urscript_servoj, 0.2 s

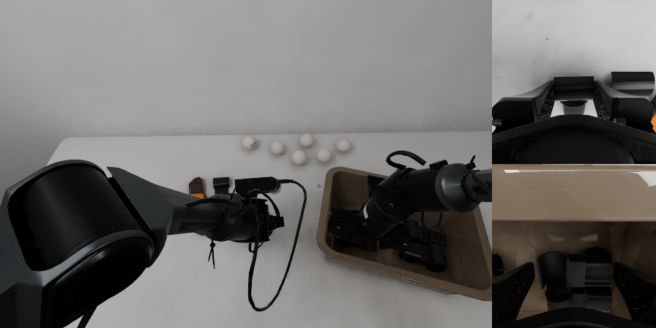R joints 23 104 -45 -14 27 52, 292 -201 32, 17 -4 -98, 29 96 1, 94. L joints -47 121 -64 47 26 -94, 330 37 16, 45 2 -89, -7 100 -1, 42. Camera 17 31 586, 66 1 -75, 0 -100 -2
servoj([0.3991, 1.8237, -0.7867, -0.2505, 0.4635, 0.9099]) # right
rq_move(16) # right
servoj([-0.8139, 2.1205, -1.1217, 0.8249, 0.4620, -1.6488]) # left
rq_move(147) # left

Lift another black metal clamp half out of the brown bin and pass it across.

servoj([0.3992, 1.8236, -0.7867, -0.2505, 0.4621, 0.9101]) # right
rq_move(76) # right
servoj([-0.8166, 2.1241, -1.1163, 0.8186, 0.4630, -1.6433]) # left
rq_move(109) # left
